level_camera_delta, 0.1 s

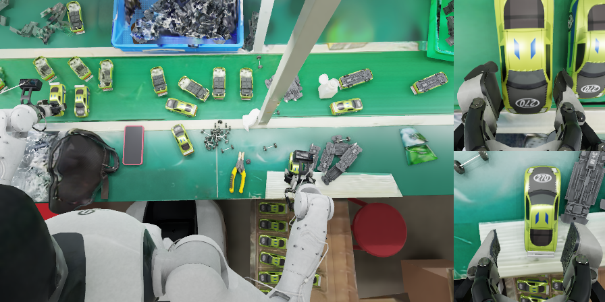R 267 1011 75, 3 87 50, 99 3 -11, 75. L -713 1048 354, 0 86 50, 100 -2 2, 58. Camera 1092, 0 99 15, 100 0 0

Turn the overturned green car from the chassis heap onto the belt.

R511509494499501497501 L497513501499500502460
